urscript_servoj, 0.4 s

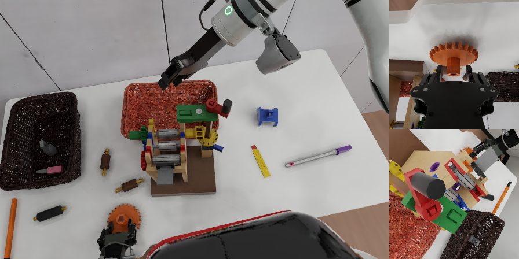R joints 80 87 -86 -43 -93 -97 5, 428 14 379, 1 67 -74, -49 65 58, 34. L joints 54 -116 131 114 9 -23 168, 236 209 57, 71 -4 -71, 5 100 -1, 43. Camera 112 38 792, 44 -10 -89, -21 -98 0
servoj([1.3996, 1.5210, -1.5059, -0.7489, -1.6310, -1.6879, 0.0797]) # right
rq_move(108) # right
servoj([0.9359, -2.0287, 2.2877, 1.9842, 0.1602, -0.3941, 2.9297]) # left
rq_move(69) # left

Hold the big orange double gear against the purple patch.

rq_move(102) # right
servoj([0.8680, -2.0534, 2.2712, 1.9281, 0.1950, -0.4008, 2.8715]) # left
rq_move(75) # left
